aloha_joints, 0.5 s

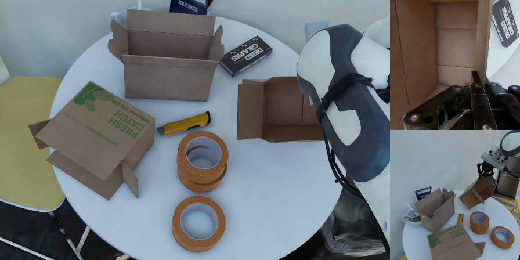R joints -17 -2 -1 -116 13 138 61, 621 -179 232, 43 2 -90, 90 3 43, 3. Camera 152 183 824, 50 -14 -85, -7 -99 12
[-0.304, -0.035, -0.016, -2.022, 0.220, 2.412, 1.057, 0.04]

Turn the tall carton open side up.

[-0.306, 0.004, -0.017, -1.937, 0.179, 2.368, 1.123, 0.01]
